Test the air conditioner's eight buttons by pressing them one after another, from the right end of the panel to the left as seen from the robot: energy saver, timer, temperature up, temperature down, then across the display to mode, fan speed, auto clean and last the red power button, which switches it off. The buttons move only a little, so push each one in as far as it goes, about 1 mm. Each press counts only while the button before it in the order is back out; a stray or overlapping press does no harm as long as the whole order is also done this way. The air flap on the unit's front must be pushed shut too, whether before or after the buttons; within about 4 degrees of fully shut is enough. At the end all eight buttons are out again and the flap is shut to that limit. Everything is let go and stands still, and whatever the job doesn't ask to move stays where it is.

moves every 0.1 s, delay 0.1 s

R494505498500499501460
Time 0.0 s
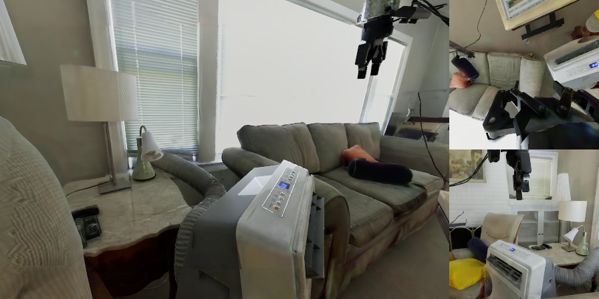C515 R623484418515598516417522448088e688405315

R488510496500497501460
R474521492500495503460
R463529488499493504460
R451540484499491505460
R444547482498491505460
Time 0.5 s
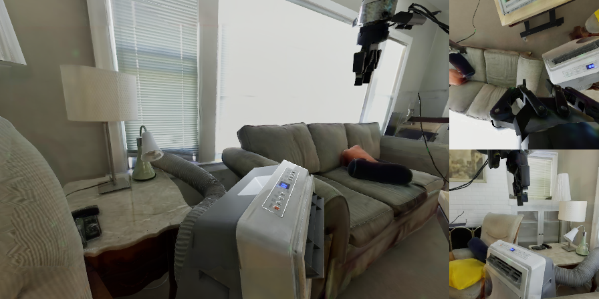C515 R615490416512598517420520443046e686404317

R440552481498490506460
R439555481498491506463
R440556482498491506472
R441557483498491506482
R441558485498491506491
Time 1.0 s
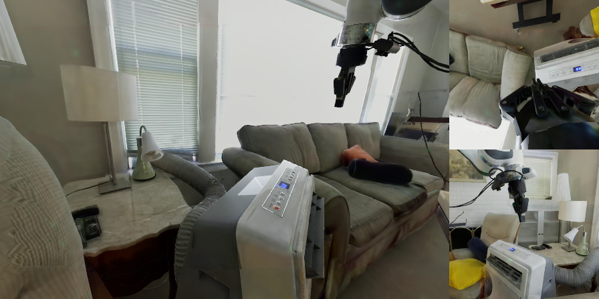C515 R593510408503598518429514431000e677403325

R442559486498491506500
R446557488497491506500
R451556490497491506500
R458550494497491506500
R462545497498490506500
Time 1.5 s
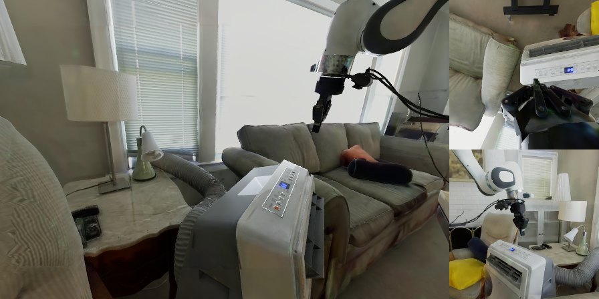C515 R576532403494599516437508423000e664405337

R468538500498489506500
R472533501498489506500
R477527503498489505500
R481522504498490505500
R484517505499492504500
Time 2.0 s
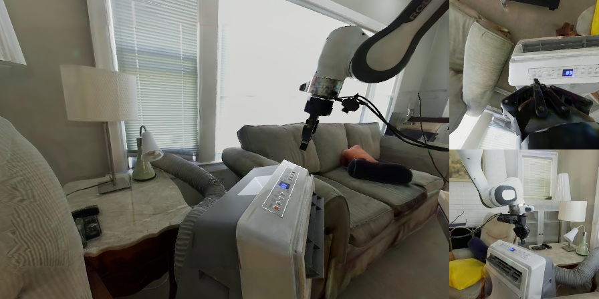C515 R568545402486598512448503415000e654409345

R487512505499493504500
R490508505500495503500
R492505505500497502500
R493502504
R493500504
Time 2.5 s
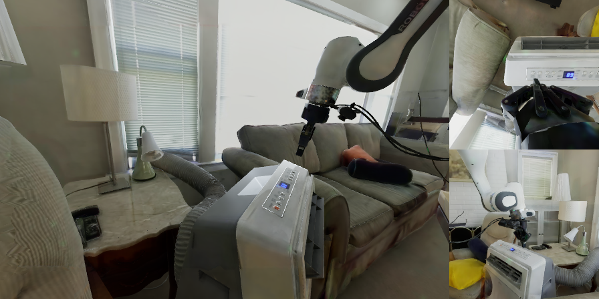C515 R566548402483598511452502412000e651410348

R494499504
R494499504
R494499504
R495500504
R497501503
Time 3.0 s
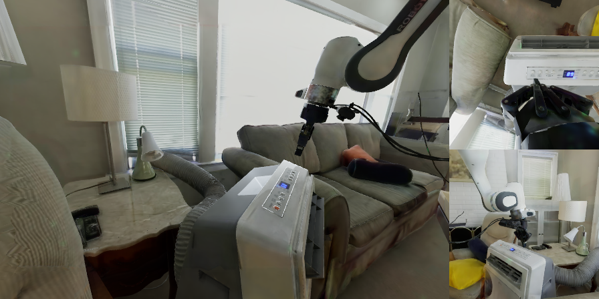C515 R565548403482598511453502412000e651411348

R498501501
hold
hold
hold
hold
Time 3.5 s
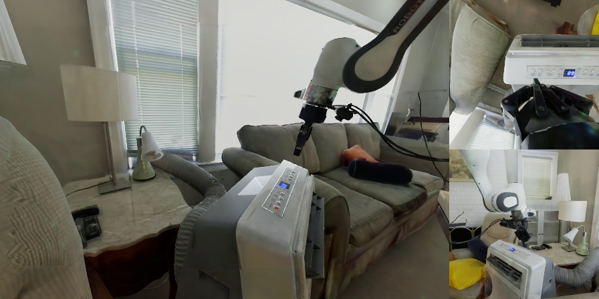C515 R564549403482598511453501412000e650412350

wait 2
R501508500
R501516499
R502527499
R503535498500501500500
R504535499
R504532499
R503524500
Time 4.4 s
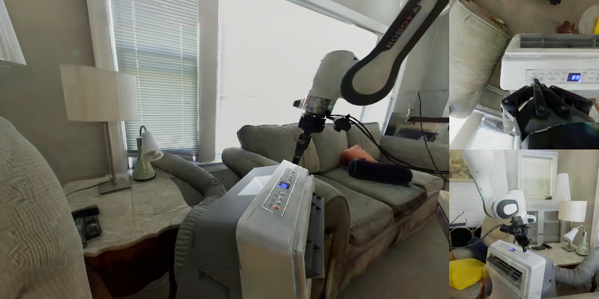C515 R565559403481598510453500412000e646415354

R501516499
R500510500
R499507501
R498505501
R498505502
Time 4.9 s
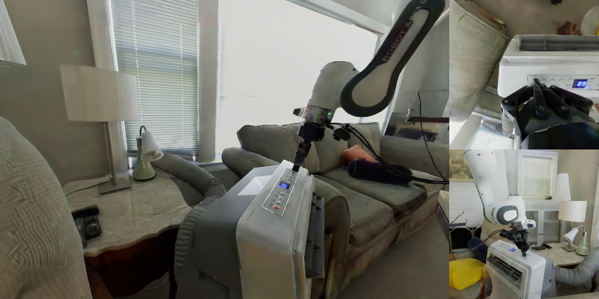C515 R565563402481598510453500412000e643417356

R498506501
R498506501
R499507501
R499507502
R498508502
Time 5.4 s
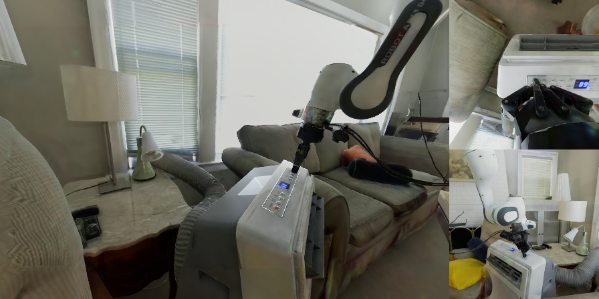C515 R565564402481598510453500412000e642418357

R498510502
R498512502
R498514502
R498514502
R498514502
R498514502
R498514502
R498514502
R498514502
R498514502
R498514502
R501500499
R503486497
R500488491
R497490484
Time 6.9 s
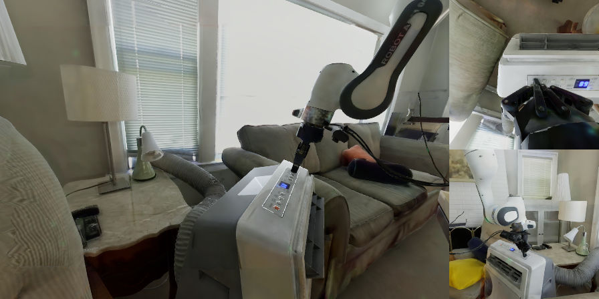C515 R564563403480597511453500412000e642418356

R496495480
R497500479
R500502485
R504503492
R507505497501502497500
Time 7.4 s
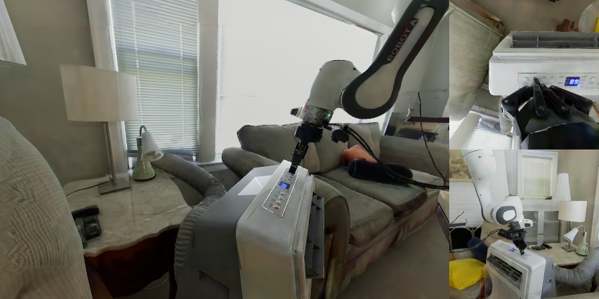C515 R560563397480597510453499412000e641417355

R507506499
R506507499
R505507499
R503508499
R503510500
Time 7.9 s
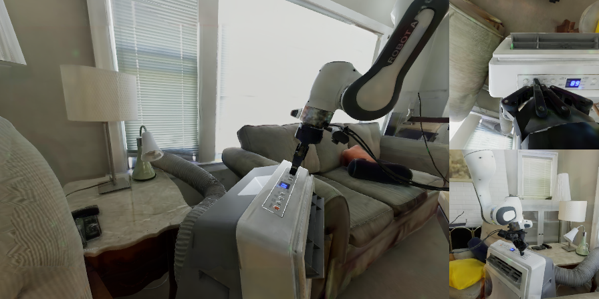C515 R561564397481598511452500412000e640418354

R502513500
R501516500
R504501498
R506487495
R502489489
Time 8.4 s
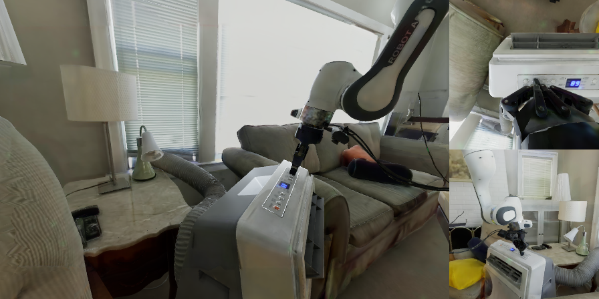C515 R561564397481598511452500412000e640418354

R499490483
R497495479
R498500479
R501502486
R505503493
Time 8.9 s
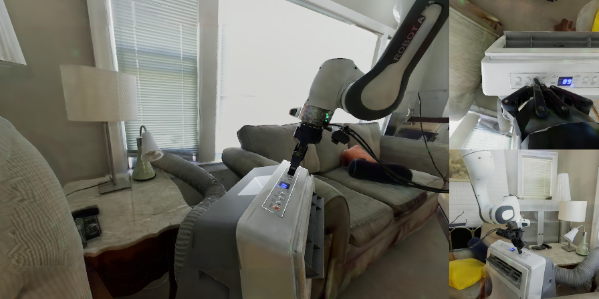C515 R557563392480597510453500412000e640417353

R507505498
R508506500
R507507500
R505507499
R503508499
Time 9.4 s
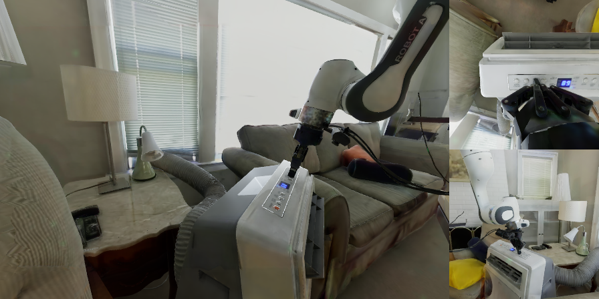C515 R558564392481598510452500412000e639418352

R503510499
R502513499
R502516500
R504501497
R506487495
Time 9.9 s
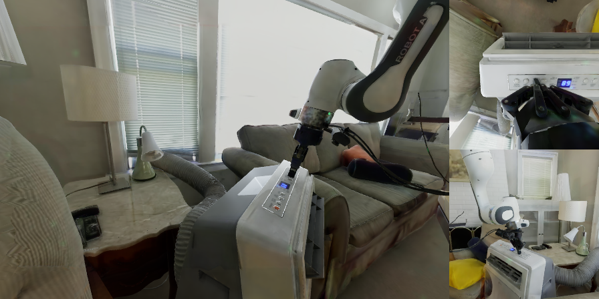C515 R558564392481598511452500412000e639417352

R503489490
R500491484
R499496481
R498500481
R501502487
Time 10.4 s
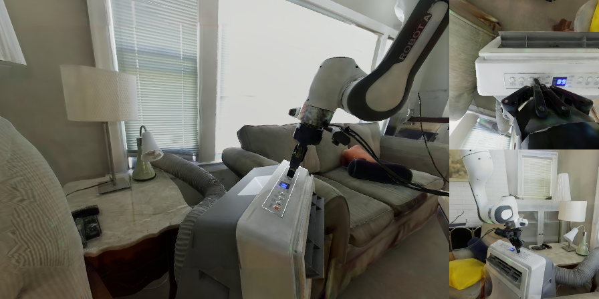C515 R555563388480597510452500412000e639417351

R504503494
R506505499
R507506501
R506506501
R504506500
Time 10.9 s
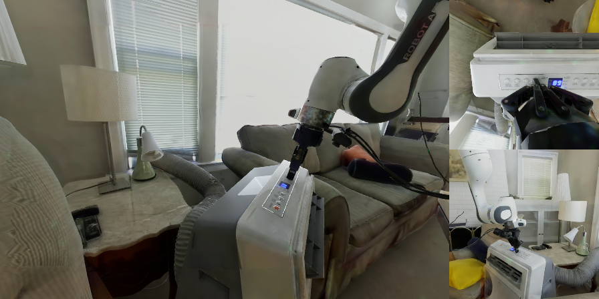C515 R555564386480598510452500412000e638417350

R503507500
R502508500
R502510500
R501513500
R501513500
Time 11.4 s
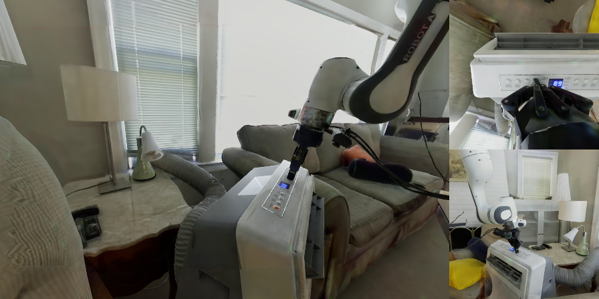C515 R555564386481598511452500412000e638418350

R501513500
R501513500
R501513500
R501513500
R501513500
R501513500
R501512500
R503501498
R505489496
R500485485
R495481473501500498500
R486483456
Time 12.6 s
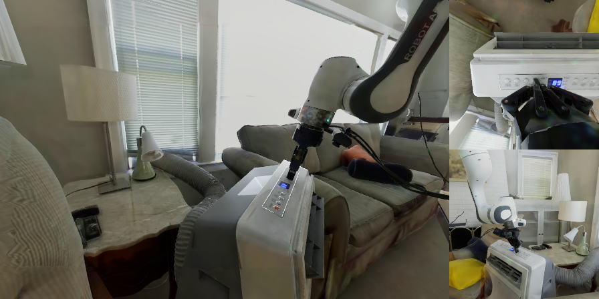C515 R554563385480597511453500412000e637417348

R479486443
R477494442
R477501448
R484506466502502498500
R488510481502502498500
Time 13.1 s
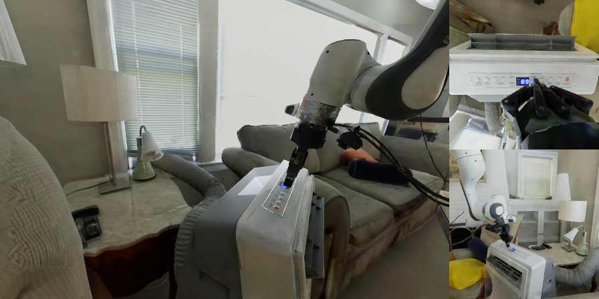C515 R544560362480597509454499411000e636417342

R494512496502502498500
R498511504502502498500
R499509506502501498500
R500508505502501498500
R499506504
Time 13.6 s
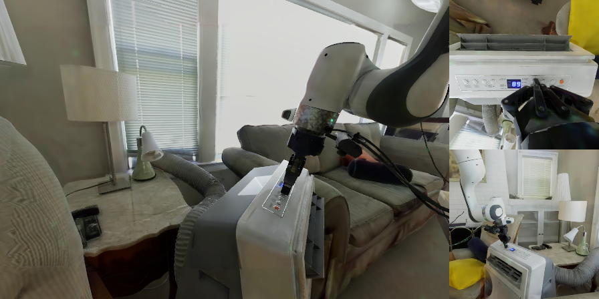C515 R543564361481598509453499412000e632418341

R500506503
R500506503
R500508503
R500510504
R499512504
R499512504
R499513504
R501500502
R503486499
R500488493
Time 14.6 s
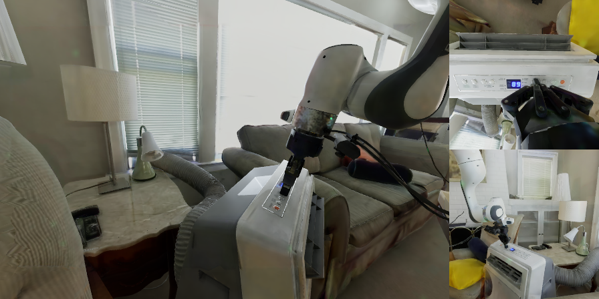C515 R542564361481598509454499411000e632419341

R497490486
R496496483502502498500
R496501483502502498500
R498503490502502498500
R501505498502501498500
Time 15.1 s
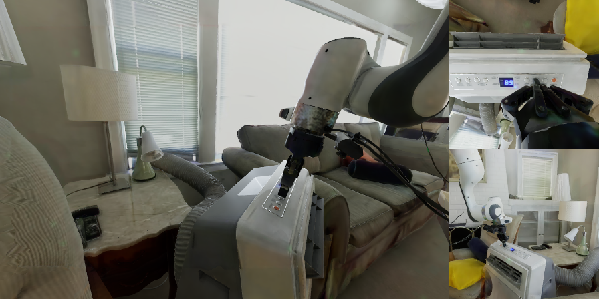C515 R539563355480598509454499411000e631419339

R502506504503501498500
R502507505503501498500
R501506504503502498500
R500506503502502499500
R499507502
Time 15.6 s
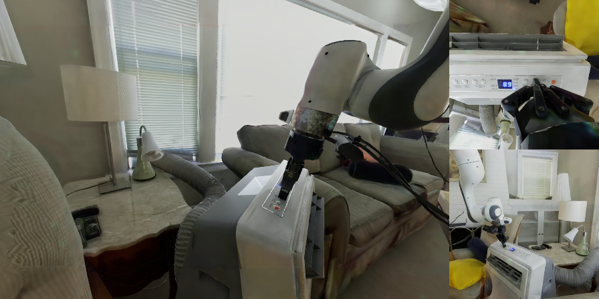C515 R539564355481598510453500412000e631419339

R499508503
R499510503
R499512503
R499512503
R499512503
R499512503
R499512503
R499512503
R499512503
R499512503
R499512503
R501499501
R503486499
R499488492
R497490486
R496496483502501498500
R496502484502501497500
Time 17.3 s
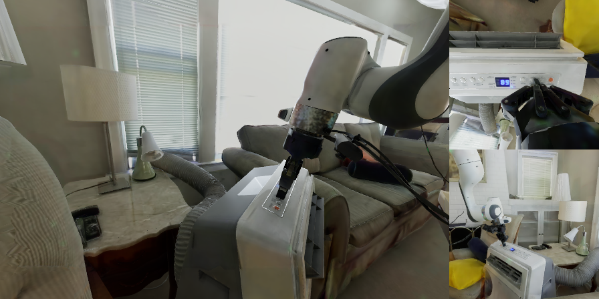C515 R537563353480597510453499412000e630419338

R498504490502501497500
R499506497502501498500
R500507501502502498500
R501507503502502498500
R501507503502502498500
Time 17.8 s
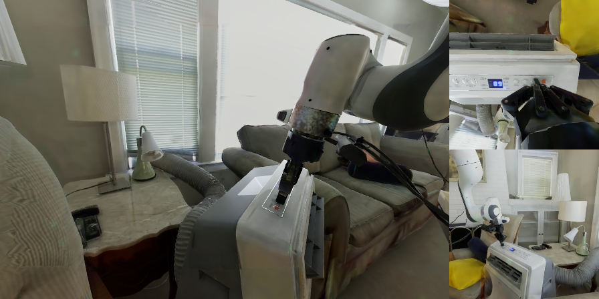C515 R536564350481598509453499411000e629420337

R500506504502501499500
R500507504503501499500
R500509504503501499500
R500511504
R499513504
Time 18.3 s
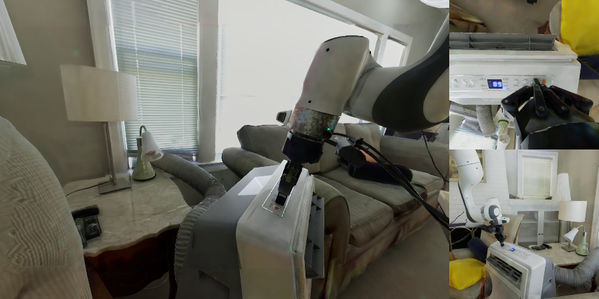C515 R536564350481598510454500411000e629420337

R499513504
R499514504
R501500502
R503486499
R500488493
R497490487
R496496484
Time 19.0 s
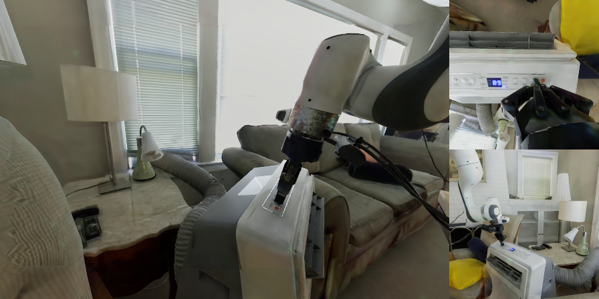C515 R535563348480597510454500411000e629420336

R496502484502502498500
R498504490502502498500
R499506496502502498500
R500507501502502498500
R500507504502501498500
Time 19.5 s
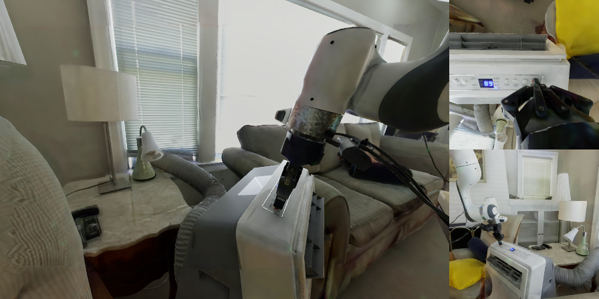C515 R533563344480598509454499411000e628421335

R500507504502501498500
R500506504502501498500
R500507504502501498500
R501509504502501498500
R500511504502501498500
R500514505502501498500
R500513505502501498500
R500513505502501498500
R500513505502501498500
R500513505502501498500
R500513505502501498500
R500513505502501498500
R500513504502501498500
R500513505502501498500
R503501503502501498500
R507489501502501498500
R518485495
R529482489
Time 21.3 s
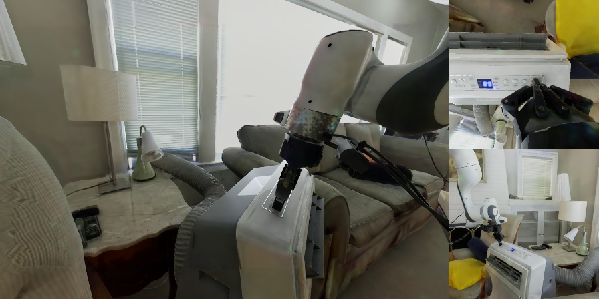C515 R533564343480598509454499411000e628420334

R546488480
R561494473502501499500
R567508470
R568519471
R560531476
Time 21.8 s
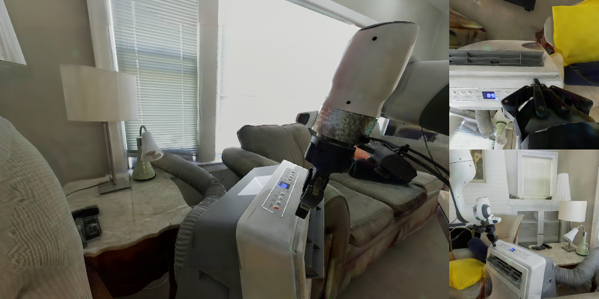C515 R548566334481598510454501411000e632418330

R551540480500502501500
R537546485
R527552489
R516550494
R509547497
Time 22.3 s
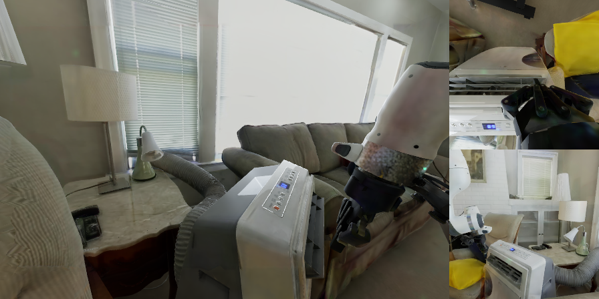C515 R562581328481598510453499411000e626423322

R500537502
R493529505
R488517507
R486508508
R486499508
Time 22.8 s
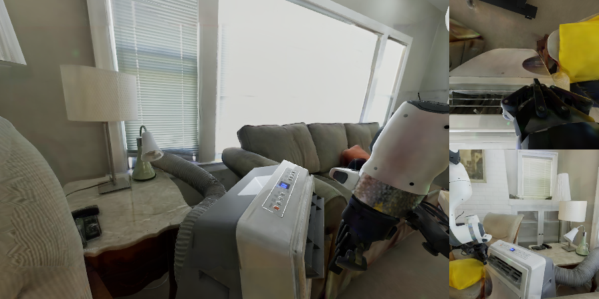C515 R561592329481598511454501411000e617432316

R487494507
R490491507
R489488508
R488485510
R487482511
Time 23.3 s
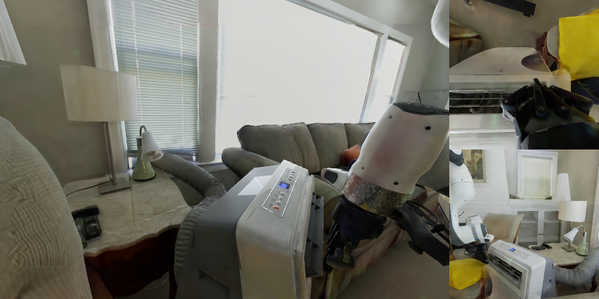C515 R557592330481598509452499412000e616432320

R487481511
R489481510
R490483510
R491484509
R492486509
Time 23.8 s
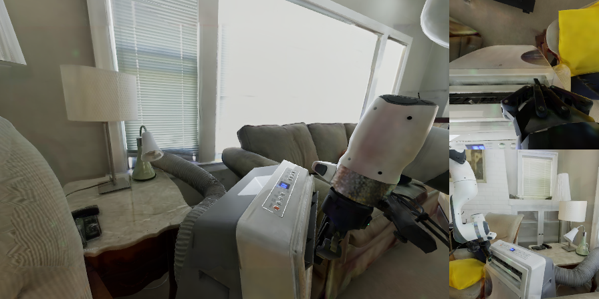C515 R553589332480598509452499412000e617431324

R491486509
R491486509
R491486509
R491486509
R491486509
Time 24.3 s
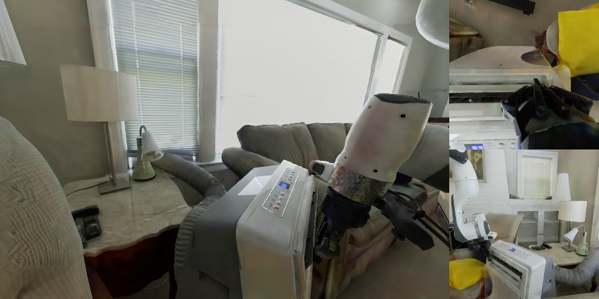C515 R553589332482598509453499412000e617430326

R491486509
R491486509
R491486509
R491486509
R500490504
R509494499
R516487496502500501526
R522480492501500501526
R527468489501501500540
R530456488501501500540
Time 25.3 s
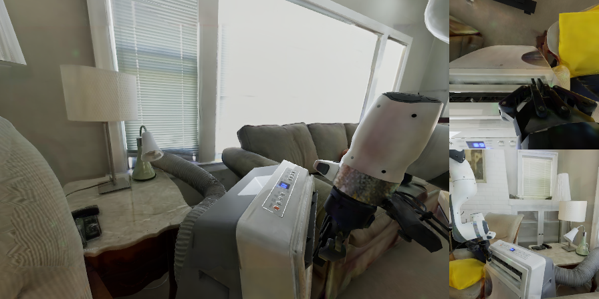C515 R555587331481598510454500411021e620428324

R530448489501501500540
R530444492501502499540
R528451495501502499540
R525459497501501499540
R522473499501501499531
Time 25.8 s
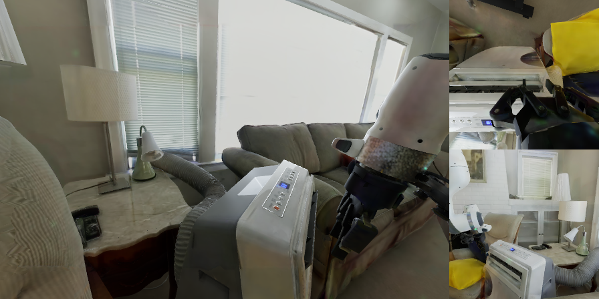C515 R560572327479597510453499412066e631418324

R519484501501500498522
R516491502501500498513
R513495502501500498505
R512495502
R511495501
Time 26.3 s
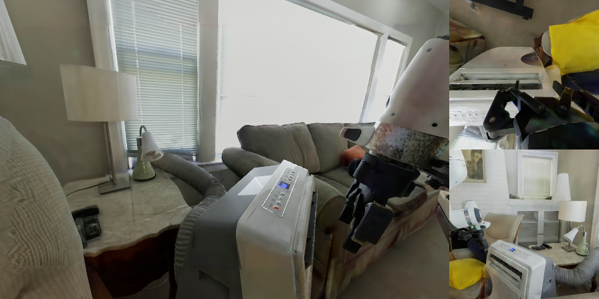C515 R562569327480597510453499412088e636415326

R510495501
R507495501
R504496501
R501498501
hold
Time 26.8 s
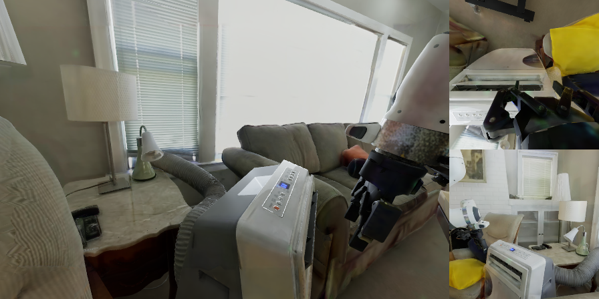C515 R565568327481598510452500412088e639413326

hold
R499502500
R499502500
R499502500
R498502500
